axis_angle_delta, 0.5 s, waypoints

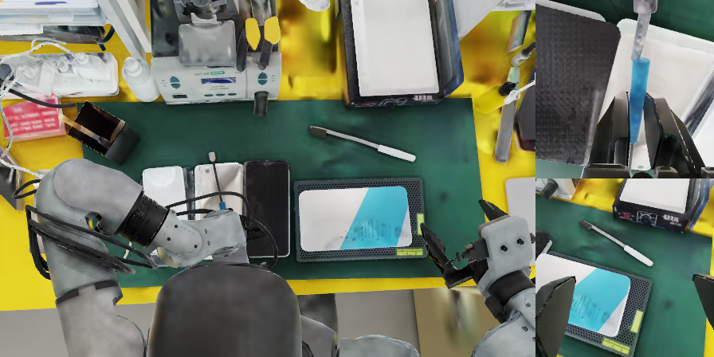R 171 -277 183, 74 32 -59, 38 -93 -4, 82. L 150 34 30, 4 0 -100, -26 97 -1, 10. Camera 134 -5 854, 12 -3 -99, 3 -100 3

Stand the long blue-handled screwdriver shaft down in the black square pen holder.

right position: 0.0 0.0 0.0
left position: 4.8 2.1 12.0; rotation: -0.70 0.17 0.69 34.3; gripper: 0.0
